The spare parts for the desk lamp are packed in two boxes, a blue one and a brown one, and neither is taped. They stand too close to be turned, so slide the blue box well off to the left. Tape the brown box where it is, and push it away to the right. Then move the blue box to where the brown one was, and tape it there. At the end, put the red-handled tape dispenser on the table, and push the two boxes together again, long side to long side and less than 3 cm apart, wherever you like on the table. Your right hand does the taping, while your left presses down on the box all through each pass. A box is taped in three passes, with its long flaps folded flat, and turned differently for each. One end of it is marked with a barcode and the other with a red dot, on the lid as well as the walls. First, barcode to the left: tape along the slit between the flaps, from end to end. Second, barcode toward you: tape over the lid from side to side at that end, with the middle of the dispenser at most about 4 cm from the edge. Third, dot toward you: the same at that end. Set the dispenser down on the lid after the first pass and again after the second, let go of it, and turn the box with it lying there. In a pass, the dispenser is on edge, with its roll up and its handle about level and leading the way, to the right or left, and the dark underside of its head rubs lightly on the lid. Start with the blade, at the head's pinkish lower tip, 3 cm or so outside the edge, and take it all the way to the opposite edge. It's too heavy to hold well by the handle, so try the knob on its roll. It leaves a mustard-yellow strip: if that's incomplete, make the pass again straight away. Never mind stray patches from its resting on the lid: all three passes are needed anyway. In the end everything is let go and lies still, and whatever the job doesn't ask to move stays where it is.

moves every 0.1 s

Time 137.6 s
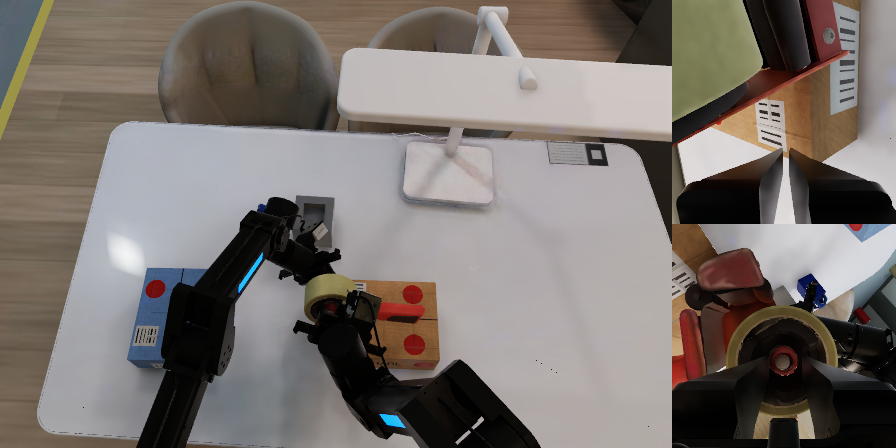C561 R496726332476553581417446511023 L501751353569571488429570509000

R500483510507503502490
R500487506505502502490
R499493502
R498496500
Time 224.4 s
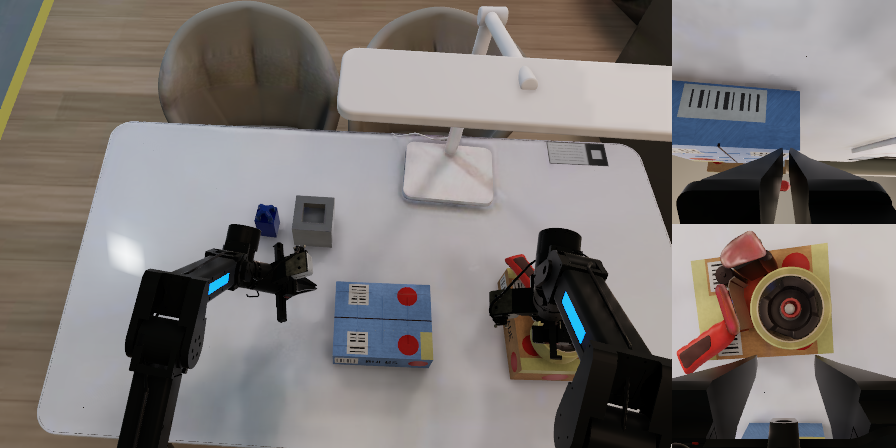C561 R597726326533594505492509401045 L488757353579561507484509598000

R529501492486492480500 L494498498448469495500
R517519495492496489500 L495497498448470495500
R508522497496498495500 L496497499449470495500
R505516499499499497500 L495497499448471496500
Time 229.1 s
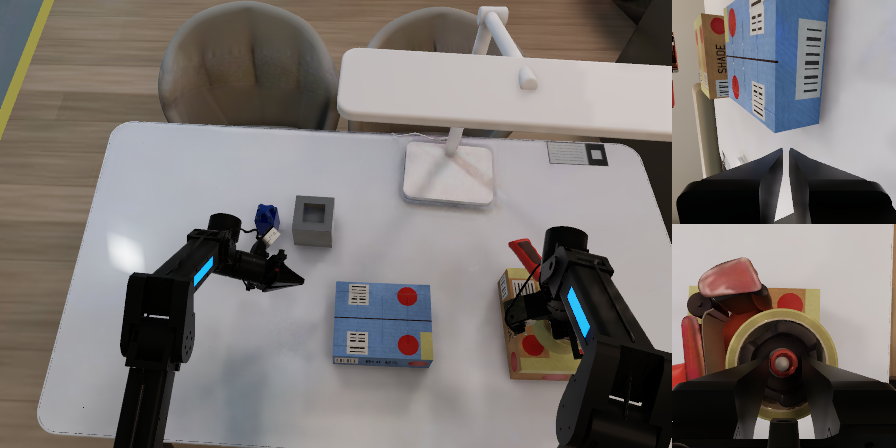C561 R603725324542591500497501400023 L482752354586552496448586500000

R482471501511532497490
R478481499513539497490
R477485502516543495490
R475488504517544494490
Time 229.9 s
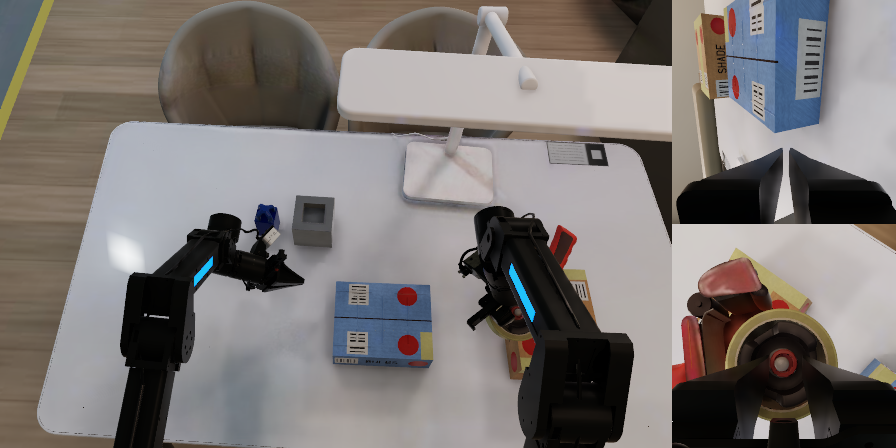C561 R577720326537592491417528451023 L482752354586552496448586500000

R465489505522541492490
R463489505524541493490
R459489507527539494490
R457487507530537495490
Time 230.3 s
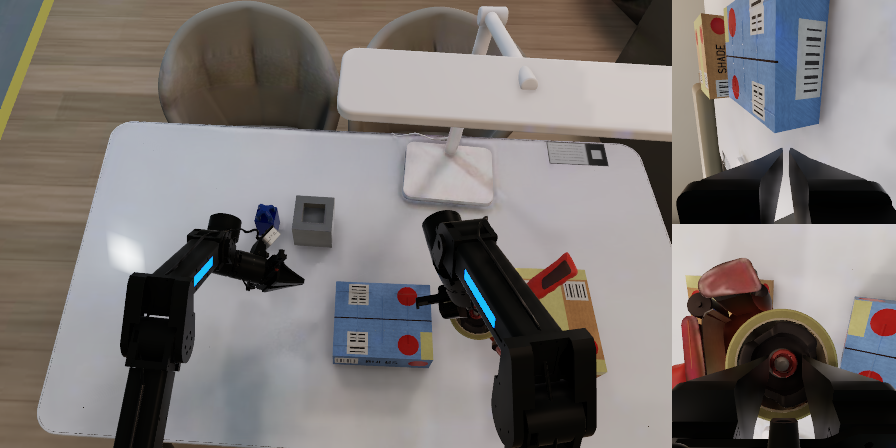C561 R558721326536593497407536503023 L482752354586552496448586500000

R454486510534533499490
R453486512537530501490
R452486514539524506490
R451485516541519509490
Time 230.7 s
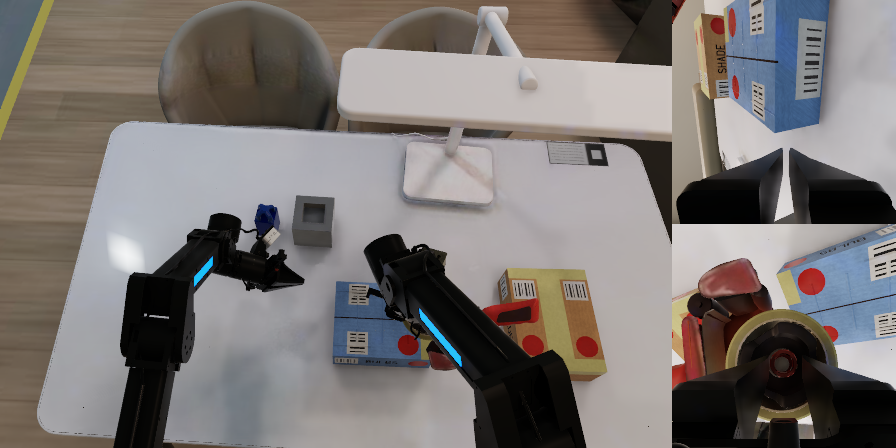C561 R536721326528593522411517542023 L482752354586552496448586500000

R452483520543512513490
R452481522544507515490
R454479524543501518490
R454476526543496520490
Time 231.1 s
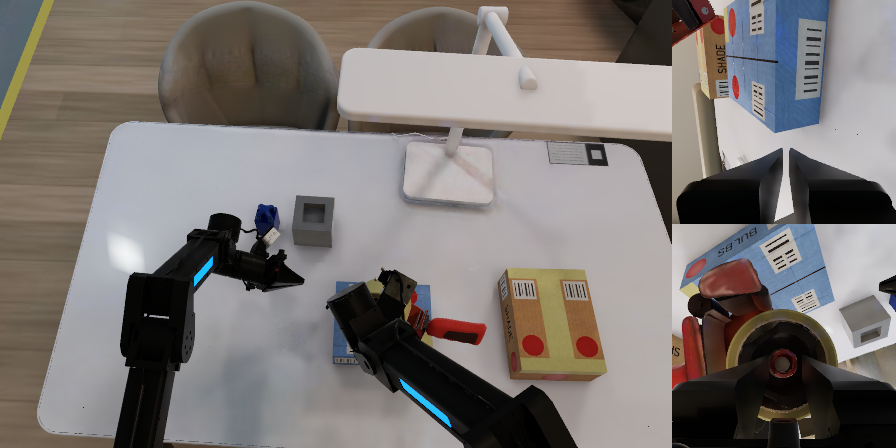C561 R515722327506581558413476543023 L482752354586552496448586500000

R457474526541492522490
R457473525539488524490
R465479523532490519490 L506496500
R472484520525493514490 L511492500
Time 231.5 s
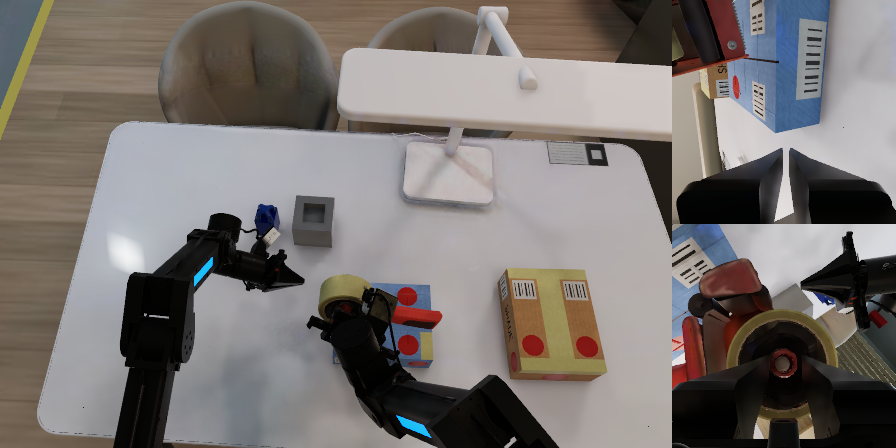C561 R501725330477558578418445517023 L483751354586552496448586500000

R485489517518498509490 L529495500
R493494515514501506490 L544501499
R497492514511503504490 L546509498
R499489513510503503490 L539513499
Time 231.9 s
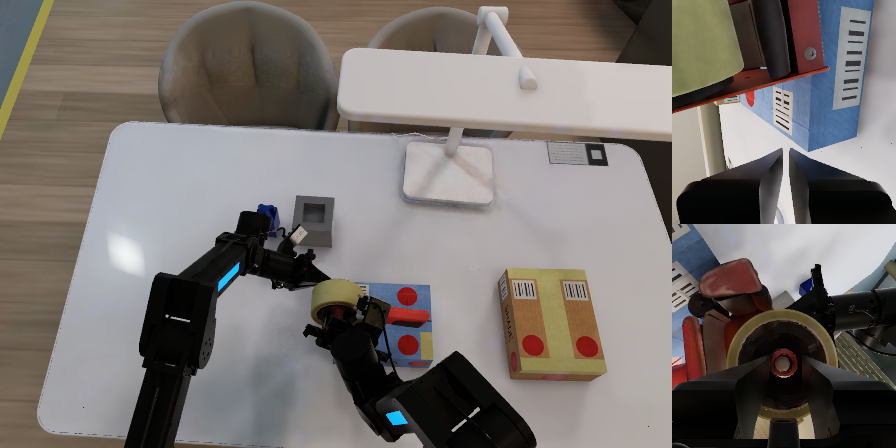C561 R498731330473553580420441512023 L498751354586551496449586502000

R499481514510503503490 L523514501
R499477514510503503490 L514511501
R499477513509503503490 L507506501
R499477513509503503490 L503503501
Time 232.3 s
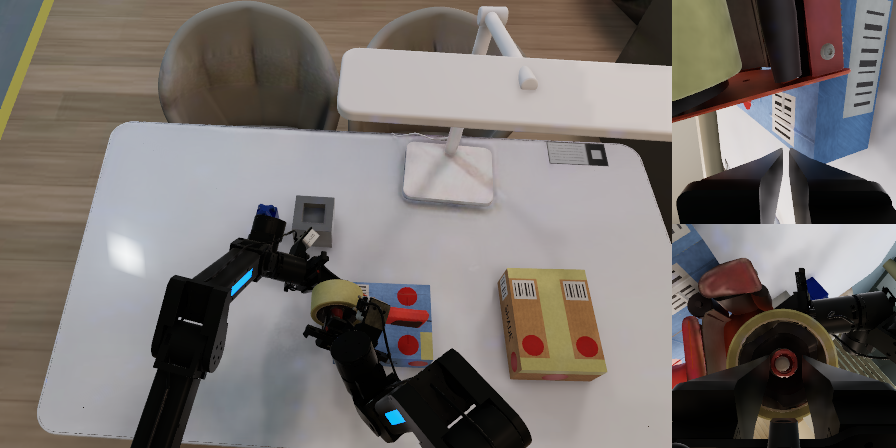C561 R498731330473553581420441512023 L502754354586552496448586501000

R499477513509503503490 L502503500
R499477513509503503490 L501504500
R500480511508503502490 L501504500
R501485508506503502490 L501503499
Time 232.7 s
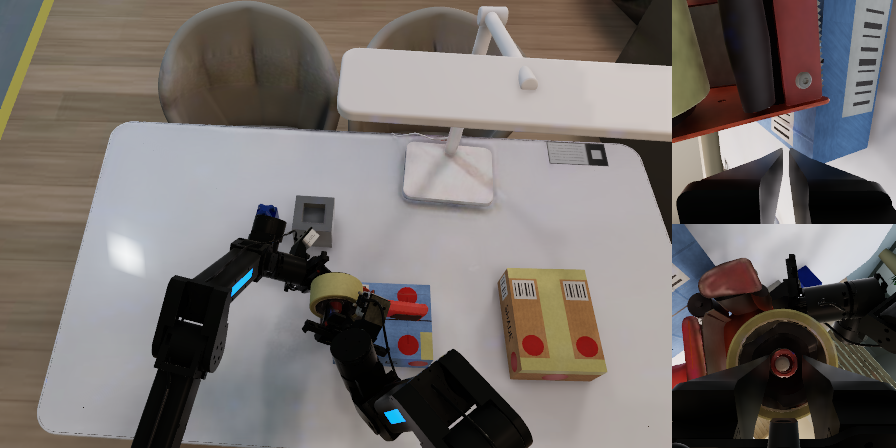C561 R498728333473547584422439510023 L502755355586552496448586500000

R501491504504502501490 L501502499
R500496501
hold
hold
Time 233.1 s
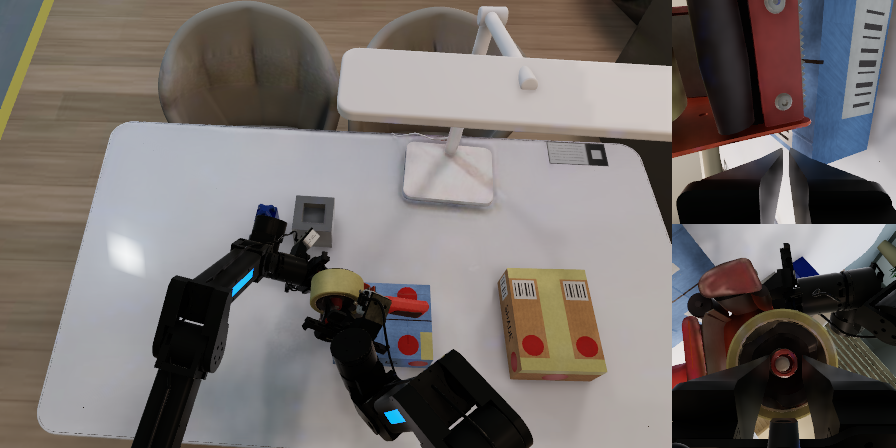C561 R498726334474545585422438509023 L503755354585552496448586500000

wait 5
R499505500 L500502500
R498509499501500500490 L500505500
R496516499502500500490 L500508500
R495521498 L501510500
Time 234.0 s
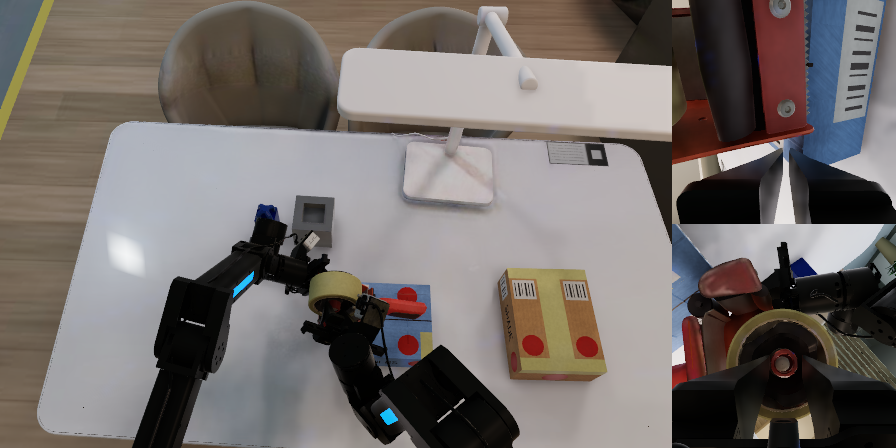C561 R497729333474543586422438508023 L503757354585552496448585500000

R497516499 L501508500
R499509501 L501506500
R503503502 L500503501
R507503500 L499503501
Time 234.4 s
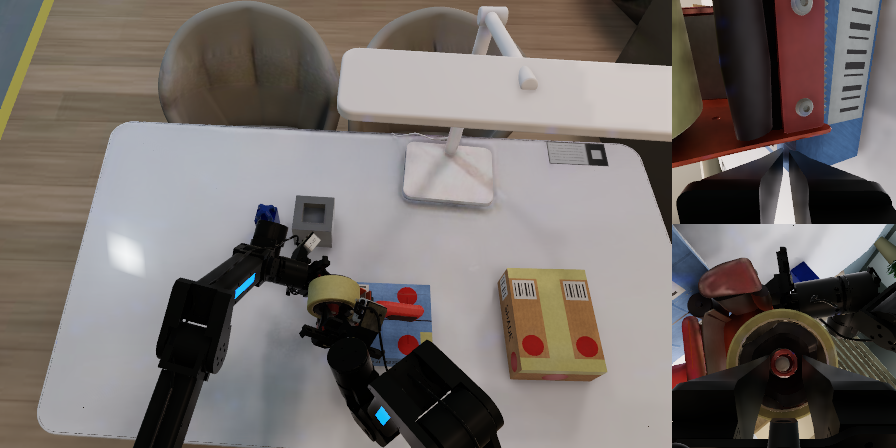C561 R496732333474542587423437507023 L503759354586551496449586500000

R514503499 L499503500
R520504498 L499503500
R526502498 L499503500
R529502498 L499503500
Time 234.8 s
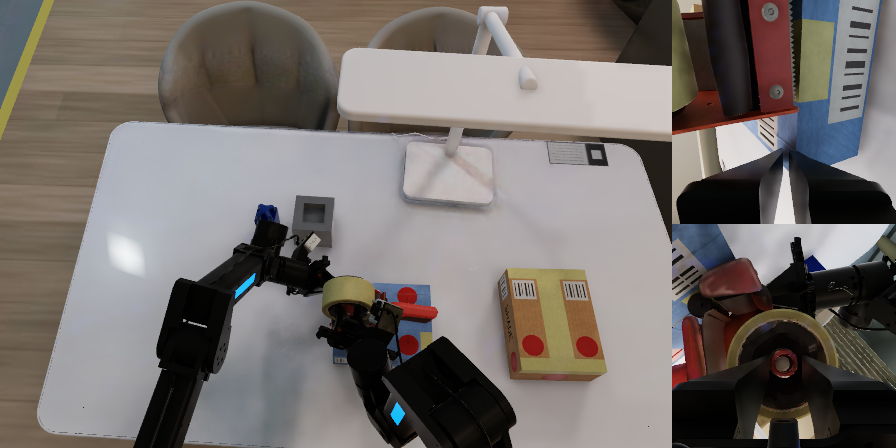C561 R505732333474543587423437508023 L503759354586551496449586501000

R529502497 L499503500
R528501497 L499503500
R528501497 L499502499
R529502496 L499502499
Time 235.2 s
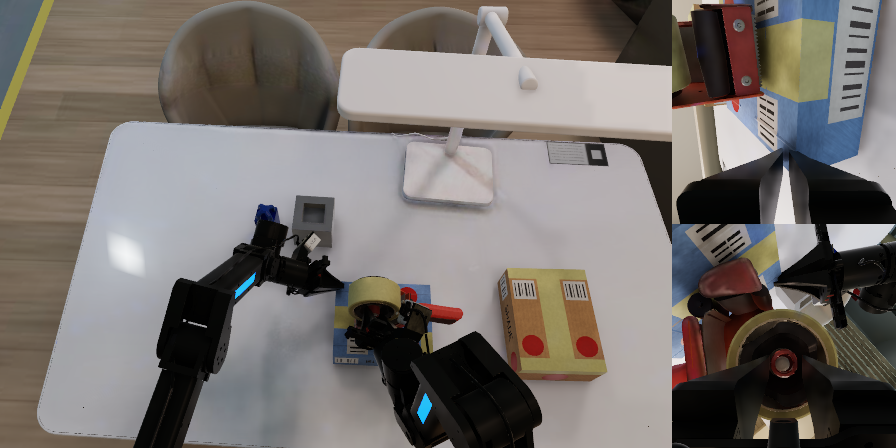C561 R517732333475543587423437509023 L503759354586551496449586501000

R528501496 L499502500
R528501496 L499502500
R528501497 L499502499
R527501496 L499502499
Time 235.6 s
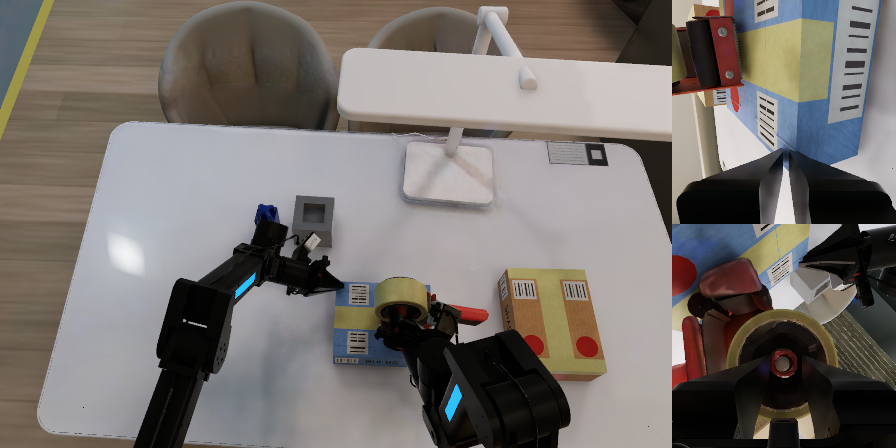C561 R529732332476543587423437509023 L503759354586551496449586501000

R527501496501497500490 L499502500
R526501496501497499490 L499502500
R526500496500497497490 L499502500
R525499496500496496490 L499502500
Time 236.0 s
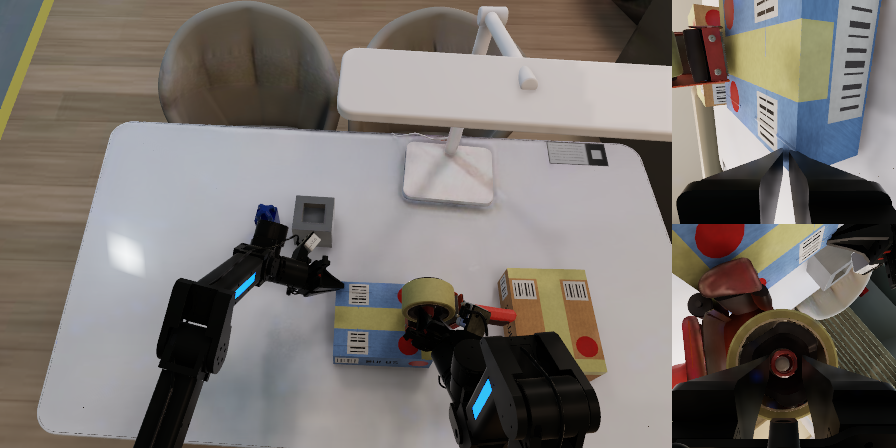C561 R542732332478543588421440510023 L503759354586551496449586501000

R525501495499495496490 L499502500
R524501495499495496490
R522499494498495497490
R521497495499495499490
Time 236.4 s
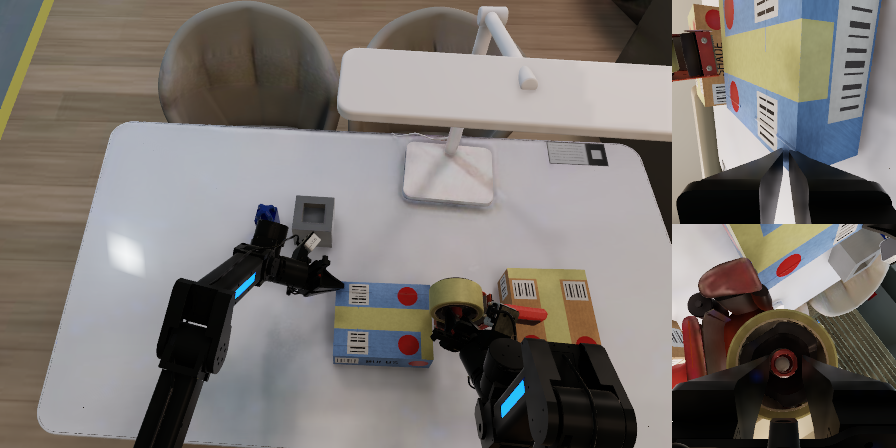C561 R555731332481545587417445510023 L503759354586551496449586501000

R513488495499495500490
R505482496499494501490
R500481497500495502490
R495490497499494503490 L499495500
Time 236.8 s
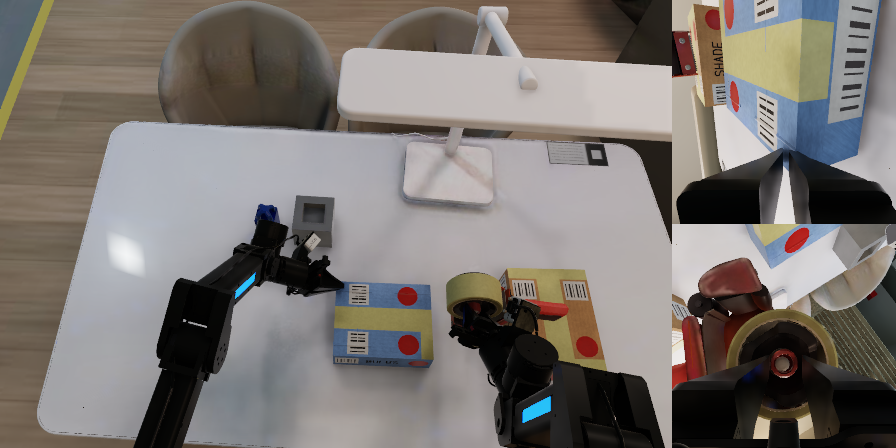C561 R560725331482545588416447510023 L503759354586551496449586501000

R494496497498495503490 L499491500
R493497497499495503490 L500487500
R493495499500496503490 L501485500
R494495500501496502490 L503482501500502497500
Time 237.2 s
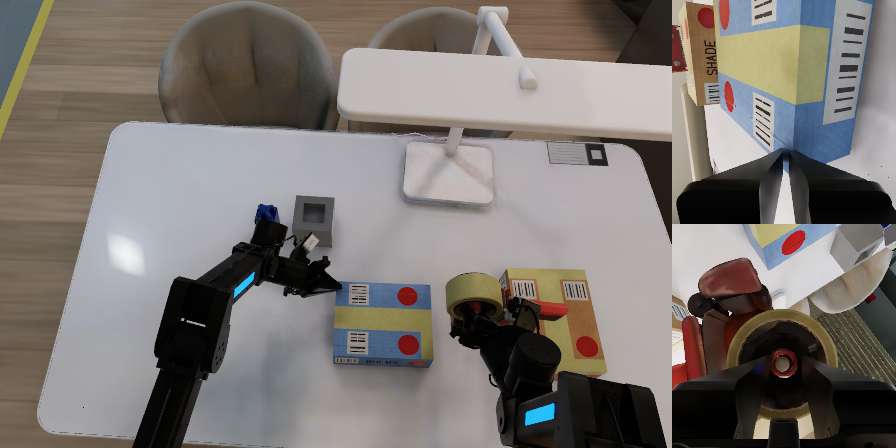C561 R560723331481546587416446510023 L502759354583555496445583499000

R494496500500496502490 L504479501501502495500
R494496499500496502490 L505477502501502494500
R494495499500496503490 L506474503502502493500
R494496500501496503490 L506474503502502493500
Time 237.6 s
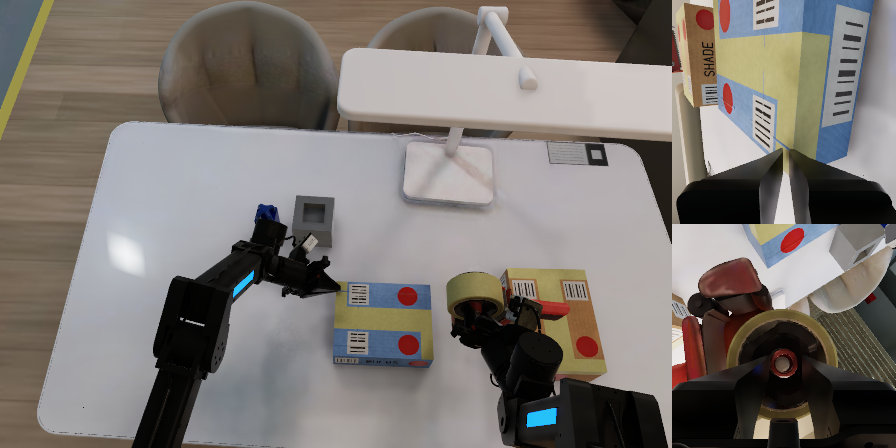C561 R560722331481546587416447510023 L501758353582556496443582497000

R494498500501496503490 L506476504503502493500
R493498500501496503490 L506479503502502493500
R493498500501496503490 L506480503502502493500
R493498500501496502490 L507480504502502493500
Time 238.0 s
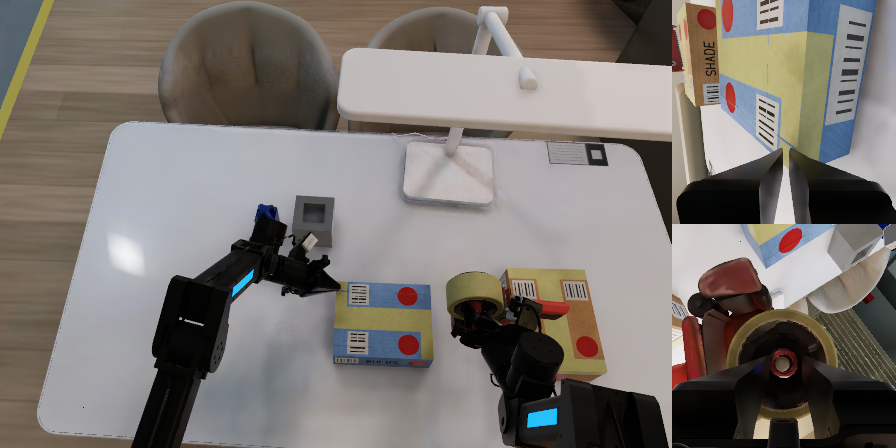C561 R559722330479546587416446509023 L501757353582557496443582498000

R495499500501497502490 L507480504502502493500
R497499501 L506482503502502493500
L504488502501502495500
L502494501
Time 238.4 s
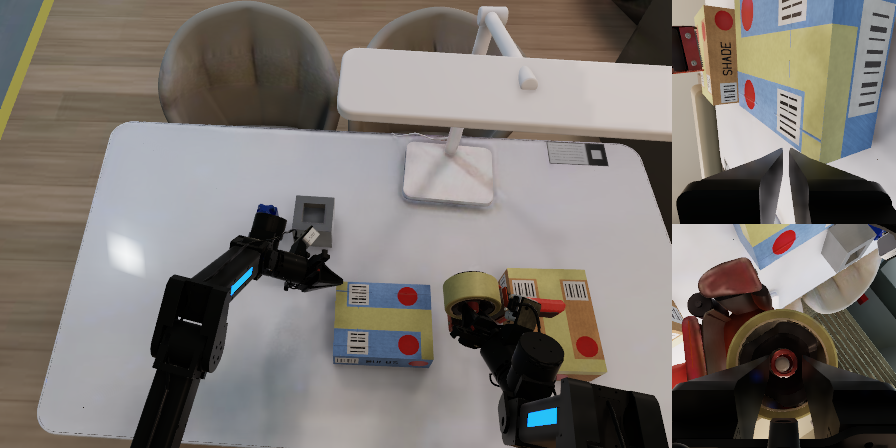C561 R558722331477545586417445507023 L503752355585552496448585500000

L501498499
L500501498
L500501498
hold
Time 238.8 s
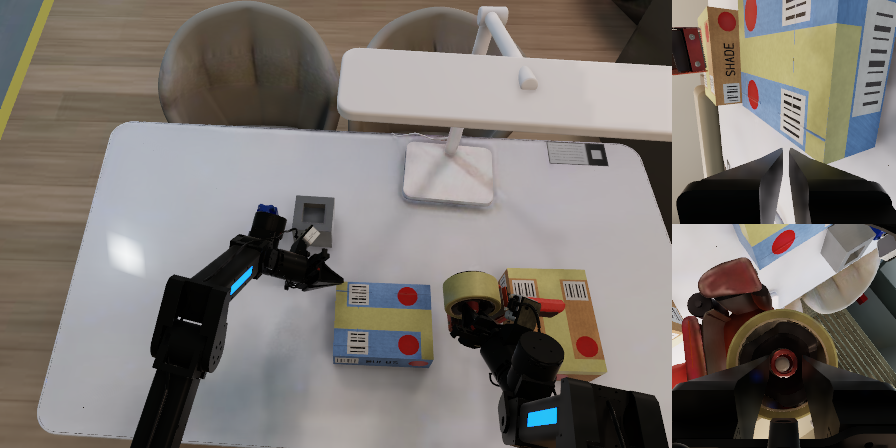C561 R558721331477545586417444507023 L503752354586551495448586500000

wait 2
R498492499498499499490 L497497501503501501500
R495483499497498498490 L494492503506502502500
R488481498490494491490 L488492508519506506500
R481486496482489484490 L483494513532511511500
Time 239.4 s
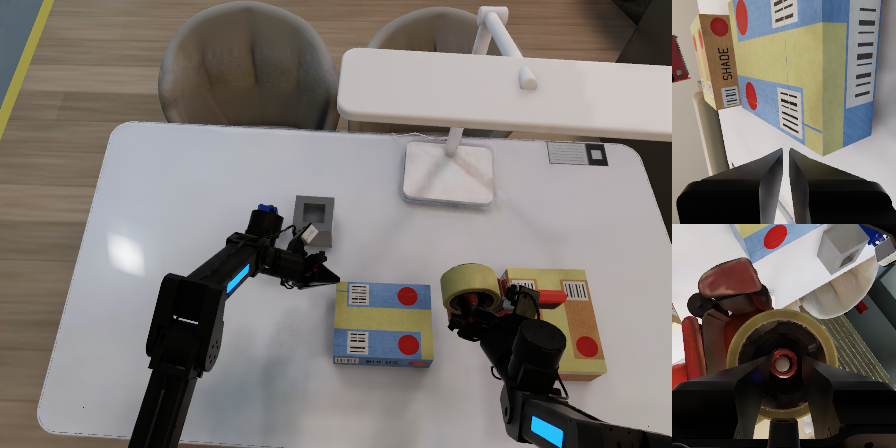C561 R555714332476551583414450505023 L500750355583556498445582515000

R476500491473483477490 L479500516541516515500
R475513487469480473490 L477505516544519517500
R476519484468477471490 L475508517544522520500
R477518483469475471490 L475508518544523521500
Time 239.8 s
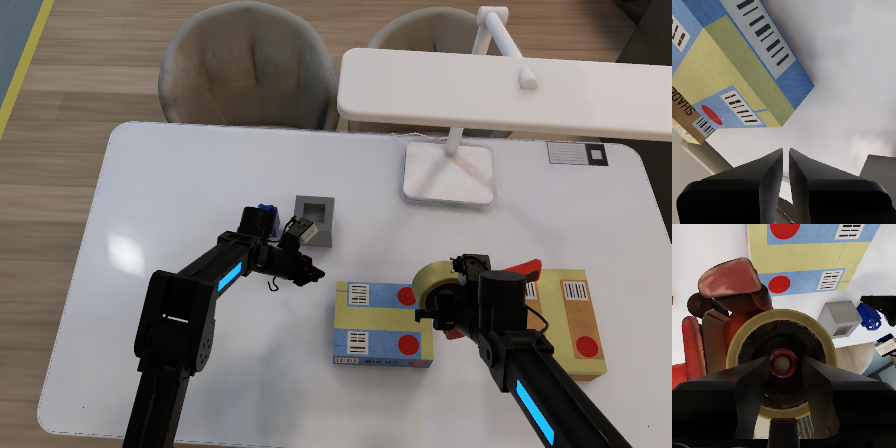C561 R544715331478580555403480490023 L491753359570571511441549564000

R479515483471473471490 L476506518540524522500
R481513483472472472490 L477505518537523522500
R484512482472471473490 L480503515526517516500
R487512480472470472490 L483502514517511511500
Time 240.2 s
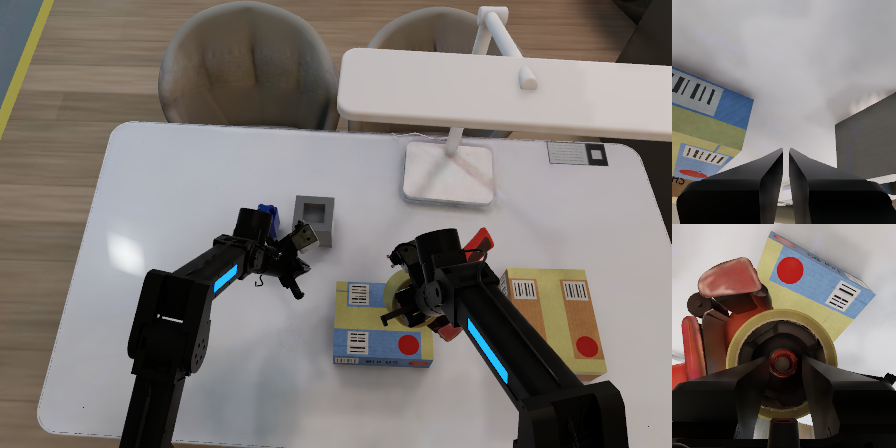C561 R533718330491597524410502456023 L483756364556579523455506589000

R489510478472469472490 L489500509508504505500
R490509477472468473490 L495499506504501502500
R494507477471467473490 L500498503
R499507477471466472490 L500498502
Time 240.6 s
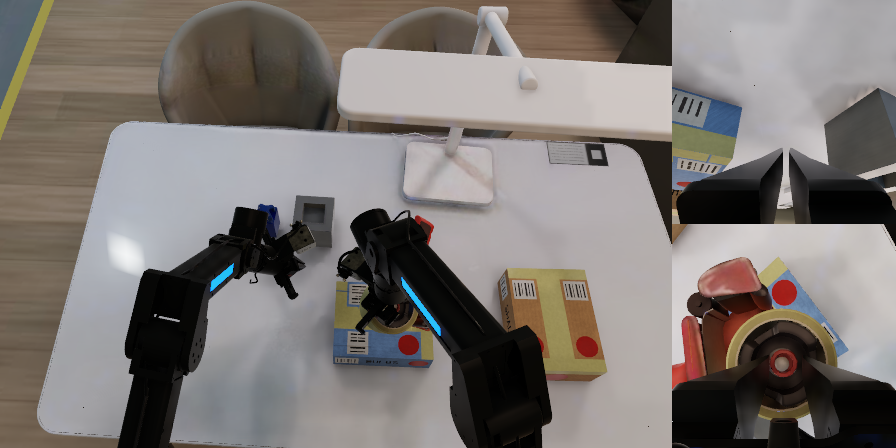C561 R524722329509600502434508425023 L481756365555580525457501590000

R503510477473470474490 L500499502
R505512478475473476490 L500499502
R510520479481483481490 L500499502
R513527480487491485490
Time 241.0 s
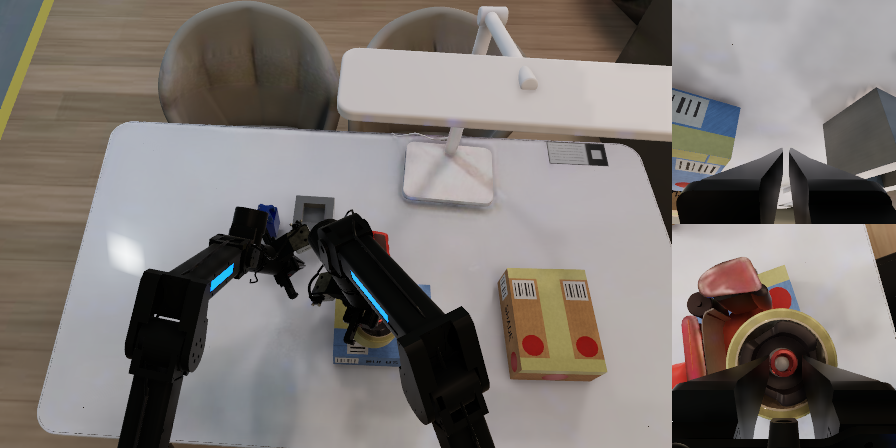C561 R518731326530595489464500407023 L481756365555580526457500590000

R516522483491496488490
R519516486494498489490
R520504486494499489490
R519498486494499489490
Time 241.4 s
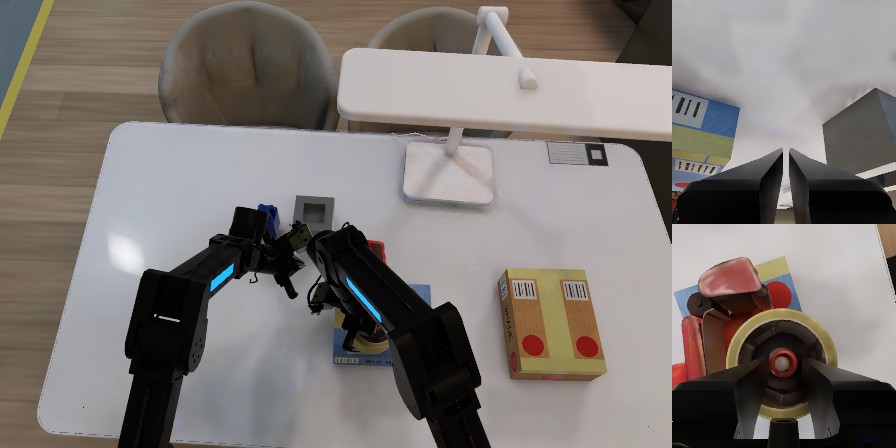C561 R518739326531595489466500406023 L481756365554580526457500590000

R519494484493499489490
R519494484493499490490
R519494484493499490490
R519493484493499490490
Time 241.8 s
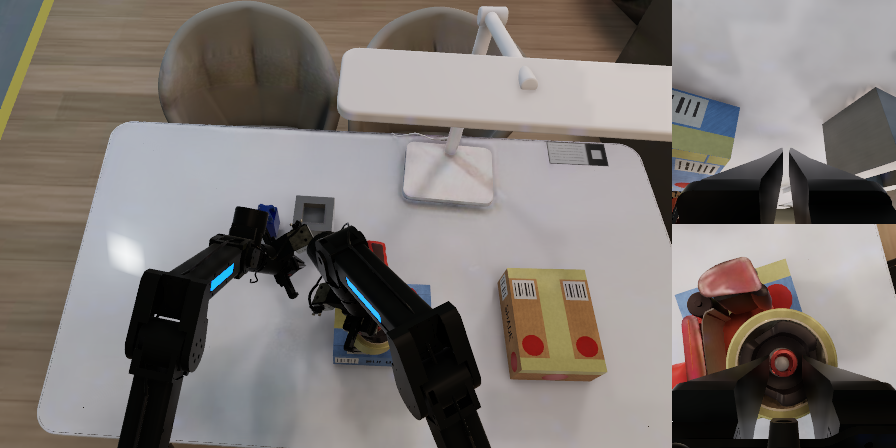C561 R519739326533594489466500406023 L481756365554580526457500590000

R517497485493499491490
R512502487494500493490
R507511491495500496490
R506516492496500497490
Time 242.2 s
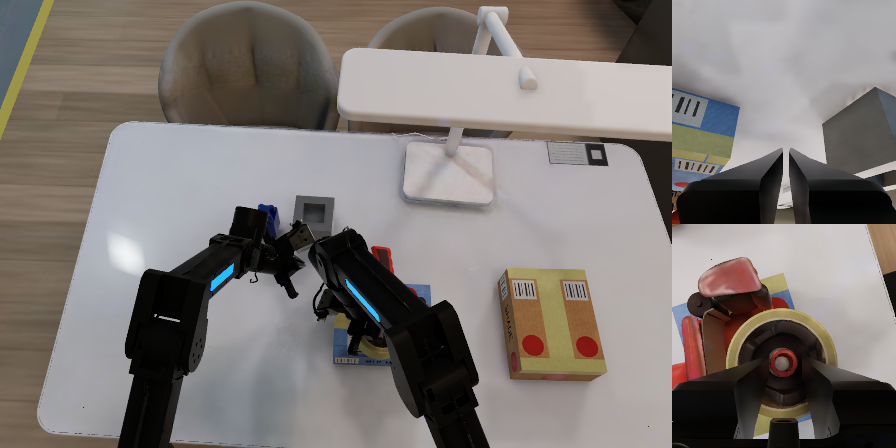C561 R521741324537592486466500406023 L481756365554580526457500590000

R505514493497500497490
R505510493497500497490
R505504493497499497490
R506502493497499498490
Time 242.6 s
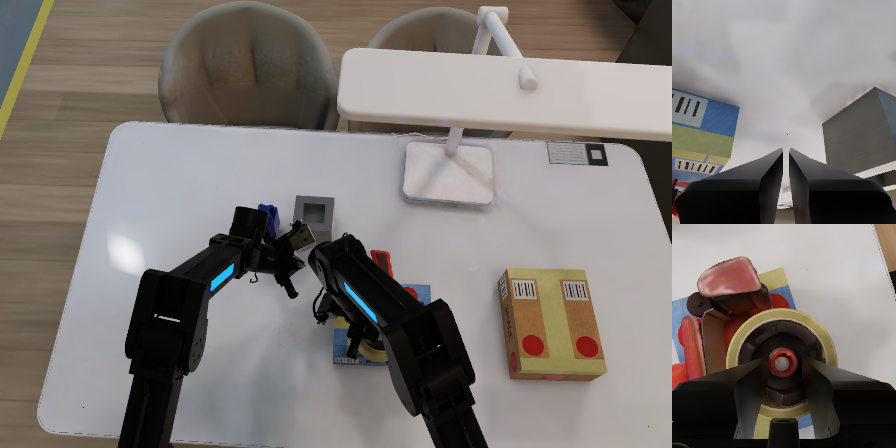C561 R521744324538592487467500406023 L481756365554580526457500590000

R506501493496500498524
R505500493496500498524
R504500492496500499519
R502502490495500500500
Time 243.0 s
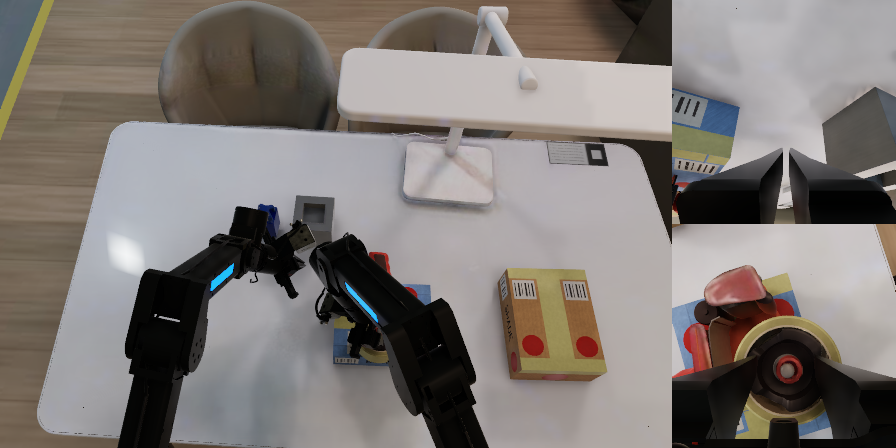C561 R523744324540591487467501406045 L481756365554580526457500590000

R500502491496500500500
R499501494497500501500
R498501496
R499487498
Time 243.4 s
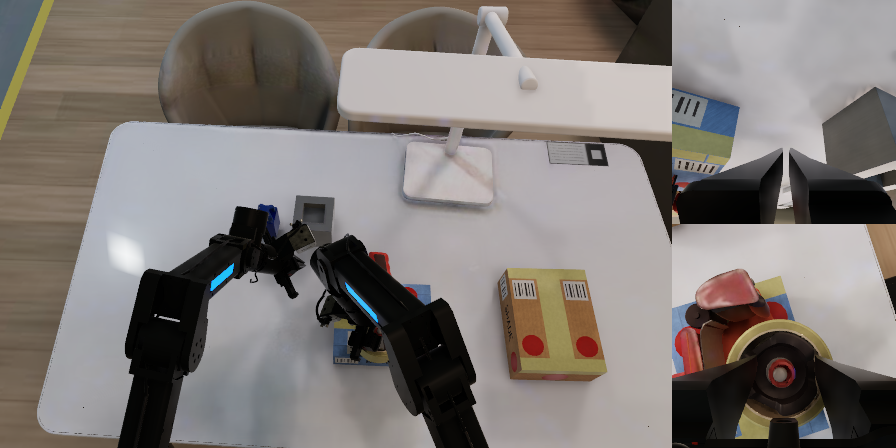C561 R523744323540590484466498406046 L481756365554580526457500590000

R500473499
R500476500
R499488501
hold
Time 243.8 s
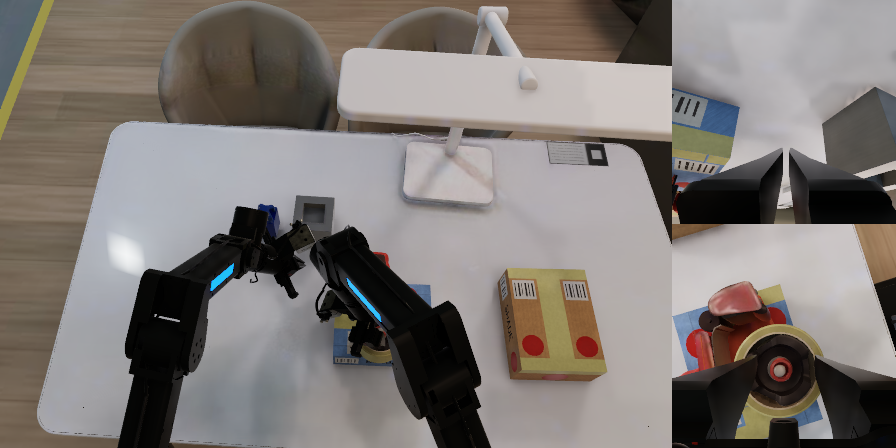C561 R523737323540590484466498406046 L481756365554580526457500590000

hold
hold
R501492498500501502500 L506496501
R503485496499501503500 L511491502
R512489490497505516460 L529494504
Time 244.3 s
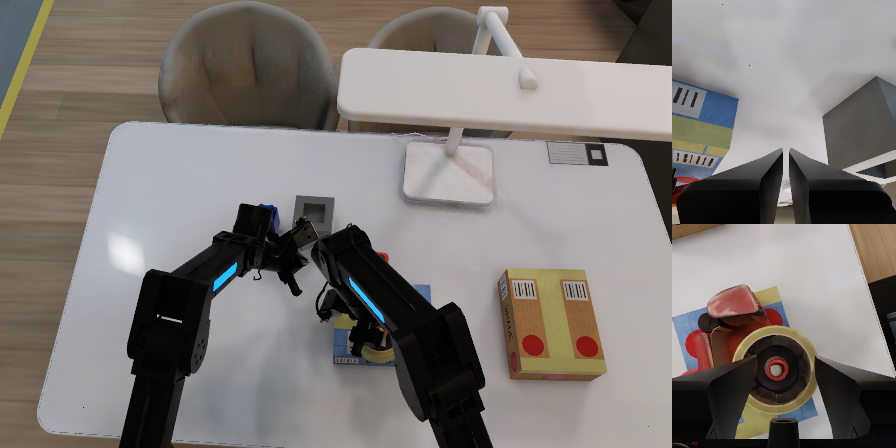C561 R523735321535592482466495406039 L485753367555579527457499590000

R519497484496508529460 L542500506
R526515482501509542469 L550511505
R526527482507508548488 L547520502496499501500
R524532483517505550500 L531518501496498502500
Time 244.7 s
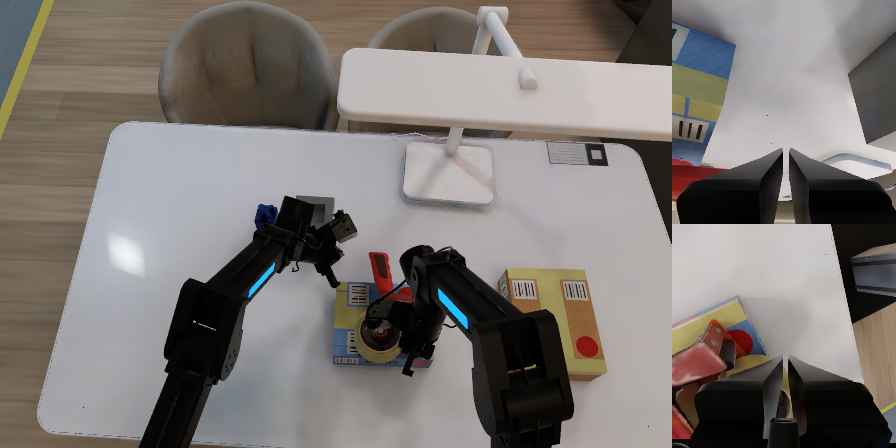C561 R535741310483596478460473412000 L504755371555579527458498591000

R523531486526503549500 L518513500497498502500
R521527491535502543500 L505509501
R520524493541502538500 L499508499
R510522503536501526500 L497508498
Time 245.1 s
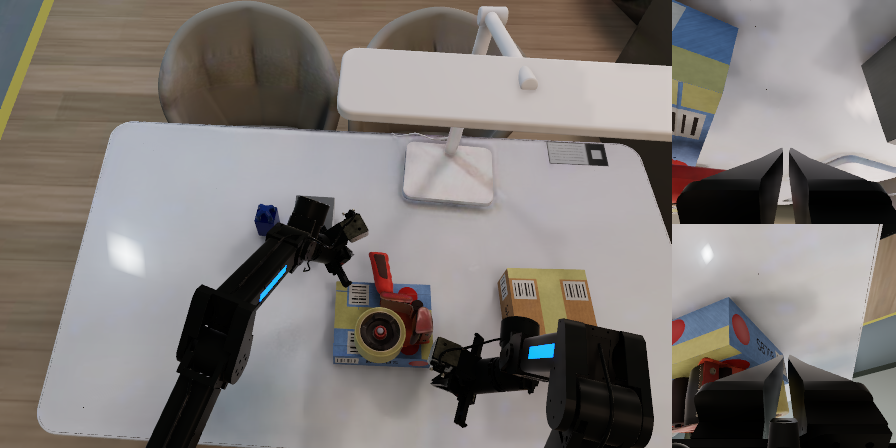C561 R545753303435575512464484408000 L507756372554580527457499590000

R500521509529500517500 L497507498
R492514514519498508500 L497507498
R491509513510499503500 L497506498
R494502509504500501500 L497505498
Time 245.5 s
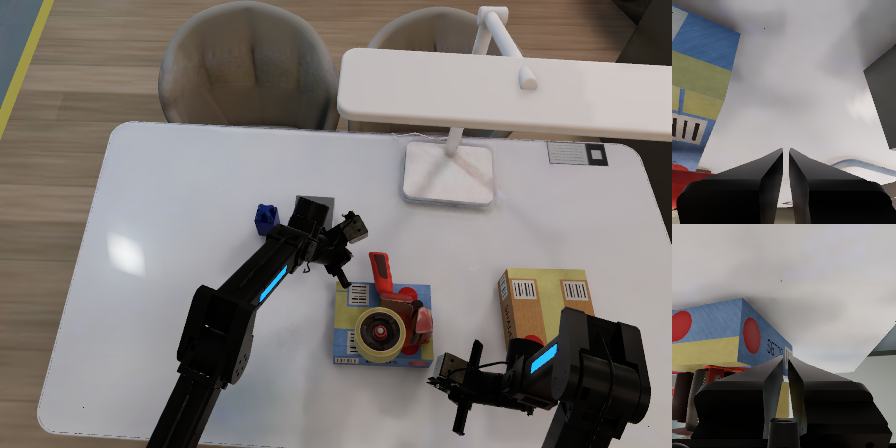C561 R543759306428565525467500406000 L507757371554580526457499590000

R496499504 L498503499
R499498501 L499502500
R499498501
R499498501
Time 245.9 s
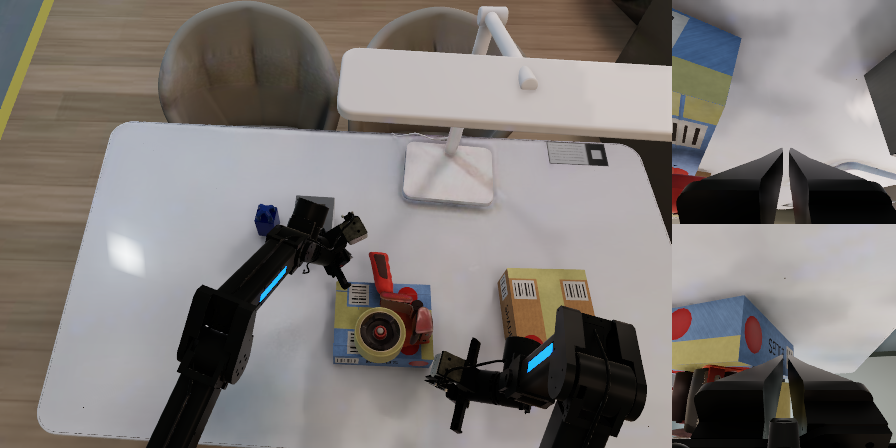C561 R542759307428565525467500406000 L506758371554580526457500590000

R499498500
R499498500
hold
hold
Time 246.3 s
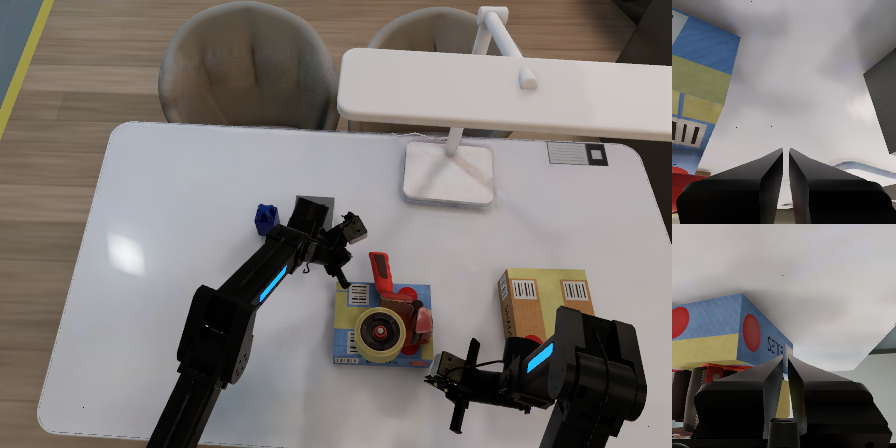C561 R542759306427564525467499406000 L506758371554580526457500590000

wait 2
R495506505 L505507498
R490512510 L510514498
R488516513 L515519496
R488516514 L517519495
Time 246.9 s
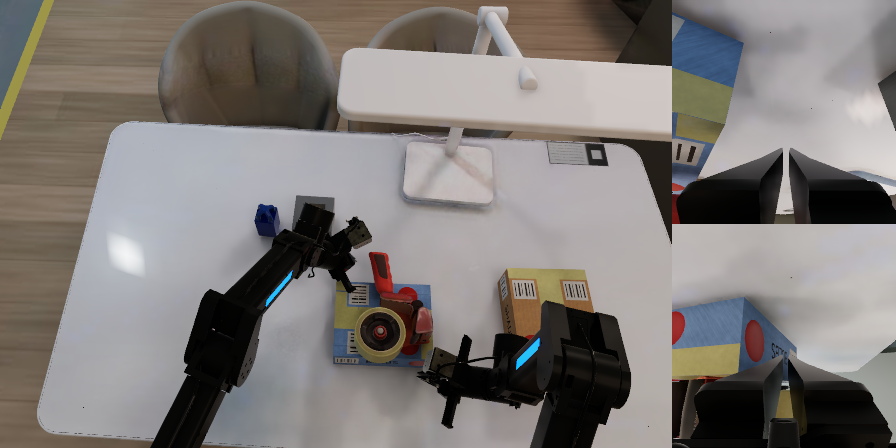C561 R538763310427563525467499406000 L510763371553581526457500590000

R494510514 L511510492
R500505514 L504502488
R508503514 L496496486
R512503513 L491494484
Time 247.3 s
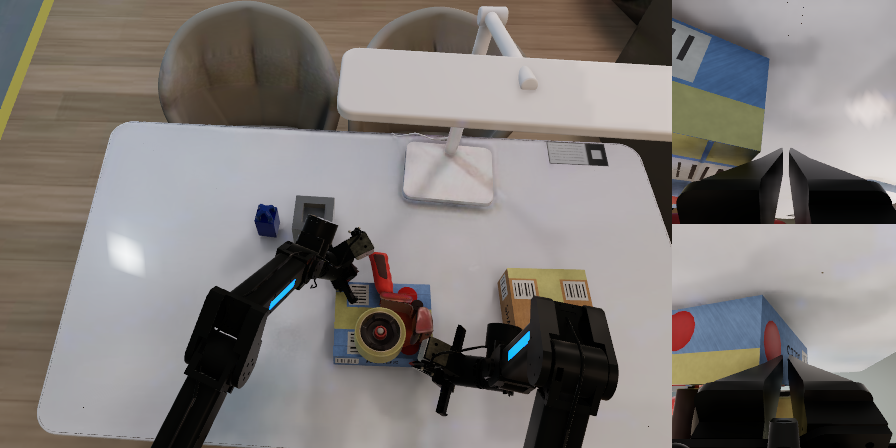C561 R537764315426562525467498406000 L509765366553581526456500590000

R516503514 L486497480
R520503519 L482500477
R522504523502500497500 L482503470
R521504525502500497500 L483505464498502500500
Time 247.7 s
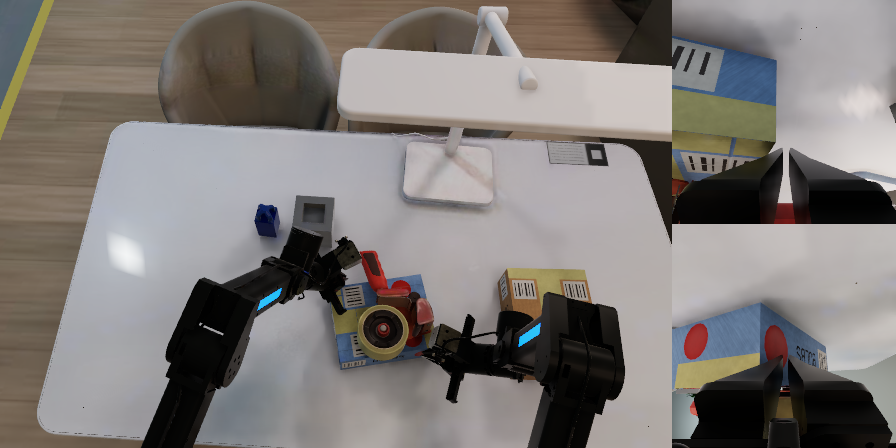C561 R543765321425562524467497406000 L503762360554579530455497589000

R518503527502500497500 L487507457497503500500
R516502531502500497500 L490509451495503501500
R512501534502500498500 L494511448494503501500
R509501535 L496513447493503501500
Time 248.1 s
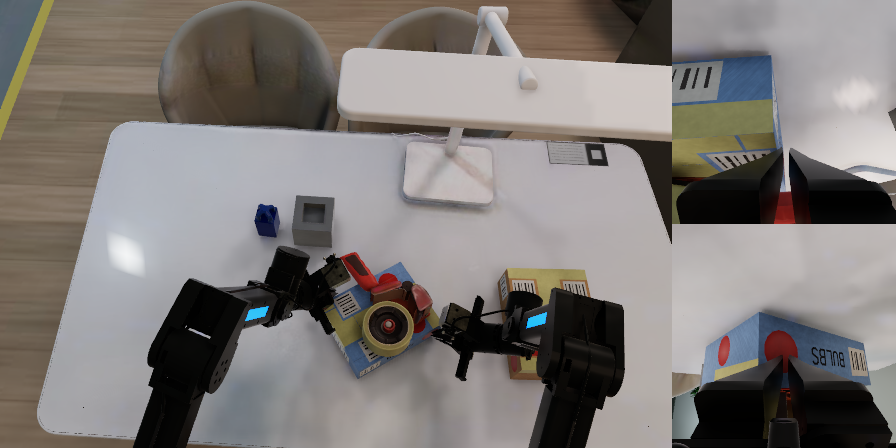C561 R548765332426563525465497406000 L498760350554577534454493588000

R503501534 L501514446492503501500
R498500533 L507513445491504501500
R491500530 L513509449492505499500
R487500527 L517504453494505498500
